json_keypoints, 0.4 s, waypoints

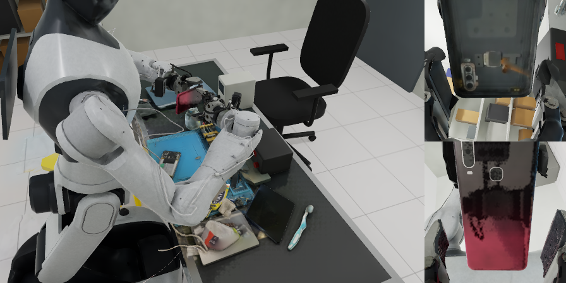R 327 80 254, -34 94 -9, -17 -15 -97, 90. L 342 137 243, 34 -94 10, -17 -16 -97, 76. Camera 64 -855 909, 25 71 -66, 95 -33 0
{"right": {"points": [367.9, -32.8, 264.9, 336.7, 88.1, 308.0, 317.7, 71.2, 200.8]}, "left": {"points": [301.2, 249.1, 231.2, 333.9, 129.1, 196.0, 349.9, 144.4, 289.3]}}

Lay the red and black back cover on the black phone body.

{"right": {"points": [349.3, -12.8, 263.1, 317.6, 107.7, 305.7, 298.6, 91.2, 200.1]}, "left": {"points": [301.3, 249.1, 231.3, 334.9, 130.0, 201.1, 349.1, 143.6, 284.3]}}
